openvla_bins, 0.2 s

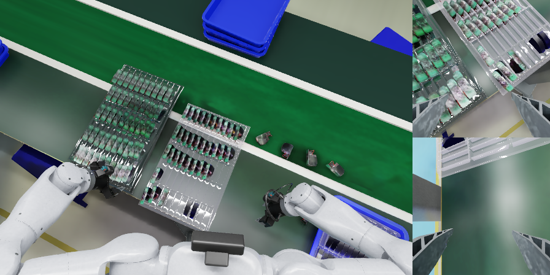R 218 299 1118, -46 37 81, 49 -65 58, 73. L -337 160 1060, 35 10 93, 55 79 -29, 82. Camera 1258, 1 -35 -94

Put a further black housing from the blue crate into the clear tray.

170 146 121 129 133 126 222 128 128 128 128 128 128 255
